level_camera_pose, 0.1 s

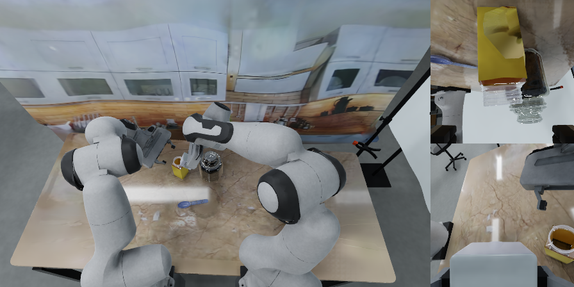R -117 932 546, -50 80 -34, 0 39 92, 53. L -224 1035 637, 88 30 -37, 41 -9 91, 78. Camera 1191, 0 83 56, 100 0 0
R471733386450580466500539592053 L444759409588530463541491591078

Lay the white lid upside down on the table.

R476733382444575464503545589012 L446749402592529474532483593078
